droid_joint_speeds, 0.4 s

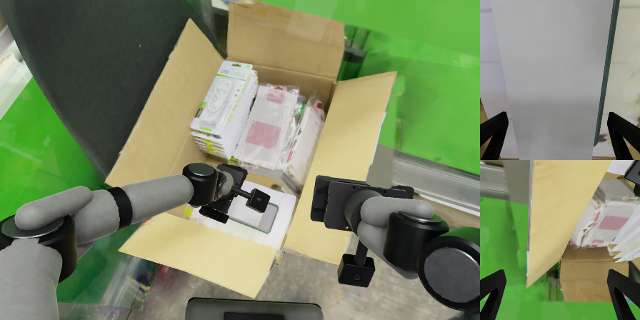R joints -111 67 -114 -132 -48 -6 -48, 337 -141 388, 53 -6 -85, 10 99 -1, 88. L joints -50 26 -84 -77 -8 24 -47, 410 82 80, -2 -7 -100, -94 34 0, 89. Camera 154 15 936, 39 4 -92, 5 -100 -3

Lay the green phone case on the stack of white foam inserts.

[0.00, 0.00, 0.00, 0.00, 0.00, 0.00, 0.00, 0.00, -0.41, 0.25, -0.05, -0.52, 0.23, 0.18, -0.16, 0.00]
